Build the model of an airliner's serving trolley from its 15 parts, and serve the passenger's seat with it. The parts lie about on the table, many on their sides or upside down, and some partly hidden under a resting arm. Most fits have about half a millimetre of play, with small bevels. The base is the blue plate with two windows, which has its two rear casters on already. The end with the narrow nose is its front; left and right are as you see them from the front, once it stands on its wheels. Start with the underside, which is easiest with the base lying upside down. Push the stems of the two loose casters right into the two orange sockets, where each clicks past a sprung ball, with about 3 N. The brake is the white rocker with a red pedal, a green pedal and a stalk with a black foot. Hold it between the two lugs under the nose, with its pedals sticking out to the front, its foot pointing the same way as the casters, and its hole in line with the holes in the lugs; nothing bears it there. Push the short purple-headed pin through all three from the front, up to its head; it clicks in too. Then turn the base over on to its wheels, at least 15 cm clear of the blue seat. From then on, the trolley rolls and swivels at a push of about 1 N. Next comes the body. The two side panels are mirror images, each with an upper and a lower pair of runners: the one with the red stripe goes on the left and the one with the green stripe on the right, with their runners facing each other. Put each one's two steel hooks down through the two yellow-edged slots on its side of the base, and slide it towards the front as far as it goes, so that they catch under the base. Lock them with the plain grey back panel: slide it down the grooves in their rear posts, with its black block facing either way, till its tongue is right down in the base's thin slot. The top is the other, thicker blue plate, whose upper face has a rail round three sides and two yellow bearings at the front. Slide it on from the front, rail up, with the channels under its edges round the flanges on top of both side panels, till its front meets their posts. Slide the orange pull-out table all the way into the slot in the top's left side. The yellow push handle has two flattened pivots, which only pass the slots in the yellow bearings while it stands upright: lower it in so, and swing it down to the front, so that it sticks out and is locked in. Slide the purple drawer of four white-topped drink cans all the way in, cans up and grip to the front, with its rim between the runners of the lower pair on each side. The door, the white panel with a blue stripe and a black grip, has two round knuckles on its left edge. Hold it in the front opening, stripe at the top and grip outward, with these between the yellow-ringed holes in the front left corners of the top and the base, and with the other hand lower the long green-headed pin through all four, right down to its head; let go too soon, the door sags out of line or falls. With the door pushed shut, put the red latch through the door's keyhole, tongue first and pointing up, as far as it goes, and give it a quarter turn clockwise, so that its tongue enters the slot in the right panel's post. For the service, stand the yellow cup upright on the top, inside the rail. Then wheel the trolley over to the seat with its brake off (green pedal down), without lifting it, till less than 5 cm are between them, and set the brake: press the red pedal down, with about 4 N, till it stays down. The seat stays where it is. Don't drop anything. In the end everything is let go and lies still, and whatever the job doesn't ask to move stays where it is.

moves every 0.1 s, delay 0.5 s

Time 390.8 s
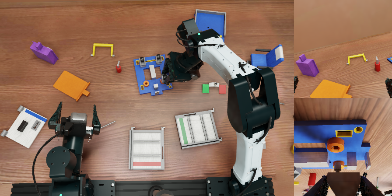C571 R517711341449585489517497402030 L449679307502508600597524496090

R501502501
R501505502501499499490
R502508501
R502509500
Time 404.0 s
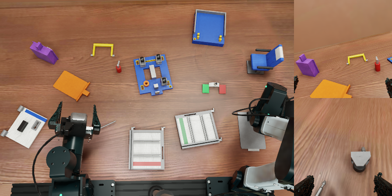C571 R629711312583552523521508403061 L449679307502509600597524496090

R499513482493503498500
R499512483493503499500
R498513482493504499500
R499510485494503499500
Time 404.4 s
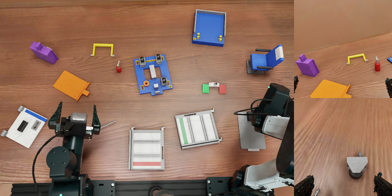C571 R632712311584550521520506402061 L449679307502509600597524496090

R499506490496502499500
R499503496
R500501499
hold
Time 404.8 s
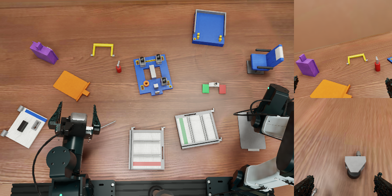C571 R632713310584550519520504402061 L449679307502509600597524496090

hold
hold
R508505503
R514509504
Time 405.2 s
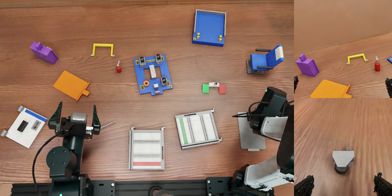C571 R632716307585550515518499402061 L449679307502509600597524496090

R517513502
R513509504499498502500
R512506508500497502500
R511504511501497501500
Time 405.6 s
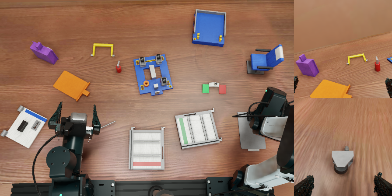C571 R632716307586550515517500402061 L449679307502509600597524496090

R511504511501497501500
R510501512502497501500
R511500513503497501500
R512500514503497500500
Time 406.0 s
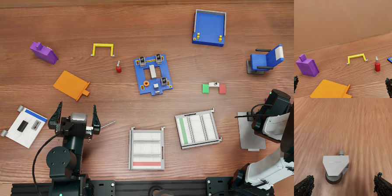C571 R637719306586549513515498401061 L449679307502509600597524496090

R512501514502498500500
R510500512502498501500
R507498512503498501494
R505498510502498501494
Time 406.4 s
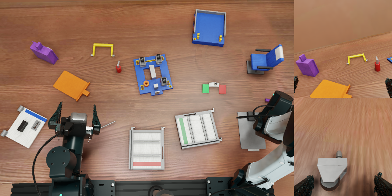C571 R639722305586550513516497401061 L449679307502509600597524496090

R504498510502498501500
R504498510502498501500
R505498510502498501500
R503498508
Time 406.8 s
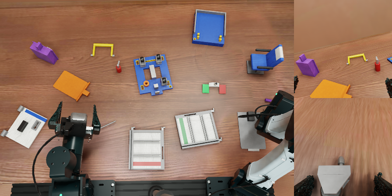C571 R641722306586550513516498401060 L449679307502509600597524496090

R502499505501499500493
R501500502501499500493
hold
hold
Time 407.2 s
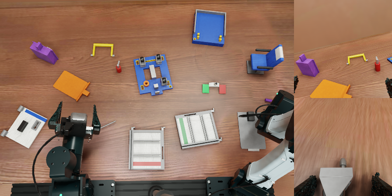C571 R642722307586550514517499401056 L449679307502509600597524496090

hold
hold
R500499500500500500492
R500500499500500500492
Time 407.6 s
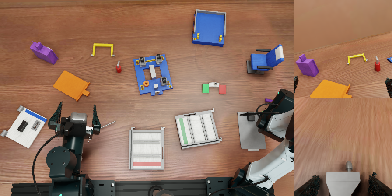C571 R642722309585551515518499402049 L449679307502509600597524496090

hold
hold
hold
hold
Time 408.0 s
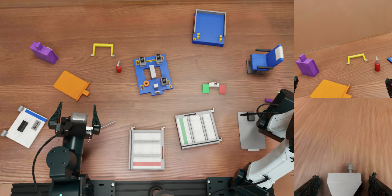C571 R642722309585550516518500402047 L449679307502509600597524496090

R499500500500500500478
R499500500500500500478
R499500500500500500490
R499500500500500500491
R499500500500500500491
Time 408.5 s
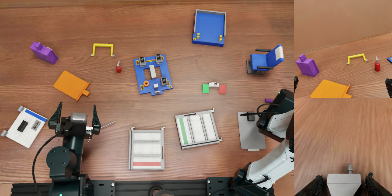C571 R642722309585550516518500402042 L449679307502509600597524496090

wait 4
R499485500
R498471499
R484462506505496503490
R472458516511493506490
R462467520514490509490
R459477520516490512490
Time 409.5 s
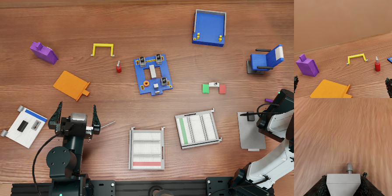C571 R642722309585551516518499402030 L449679307502509600597524496090

R463485516514492512490
R461489514512493514490
R458490514511493515490
R461487516512493514490
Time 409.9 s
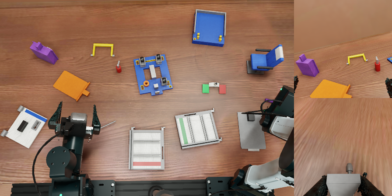C571 R636713308581556518523499403030 L449679307502509600597524496090

R461483519513494514490
R459481520512494515490
R461479522512495515490
R461476524512496516490
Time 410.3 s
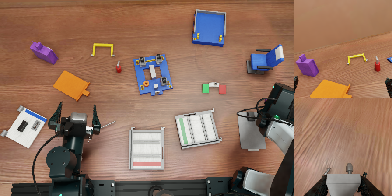C571 R624709312571564530532509406030 L449679307502509600597524496090

R459477523511496517490
R459477522510496517490
R458477521509496517490
R456477520508497518490
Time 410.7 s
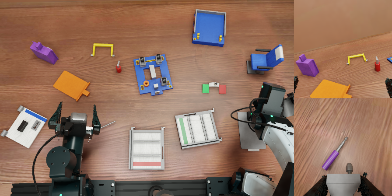C571 R611708314558572538537518409030 L449679307502509600597524496090

R456477520507497518490
R455478519505498519490
R454480519503498519490
R454484518501498519490
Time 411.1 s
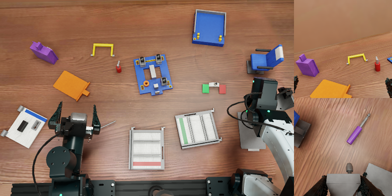C571 R599704318544579543539527412030 L449679307502509600597524496090

R453489516499498519490
R452492515498499519490
R452492515497499519490
R452495514496499519490
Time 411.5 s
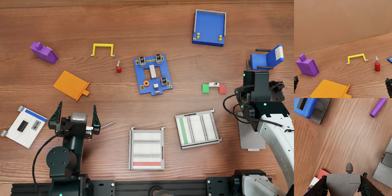C571 R585700322528584546538534414030 L449679307502509600597524496090

R451497514495499519490
R452499513495499518490
R451500512493499518490
R450500511492500518490
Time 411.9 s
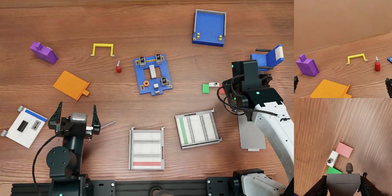C571 R572698326512589543534537414030 L449679307502509600597524496090

R450500511492500517490
R450500510491500517490
R450500510490500517490
R451500510490500516490
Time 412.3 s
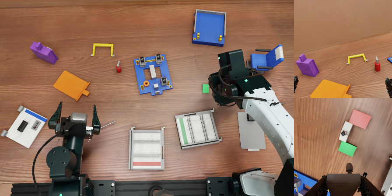C571 R558699329497593537530537412030 L449679307502509600597524496090

R450500509489500516490
R449500509487500516490
R451500508488500515490
R450500508487500515490
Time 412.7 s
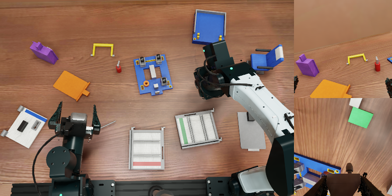C571 R544701333483594528526532409030 L449679307502509600597524496090

R450500507486501515490
R451500508486501514490
R453500506486501513490
R456500504486501512490
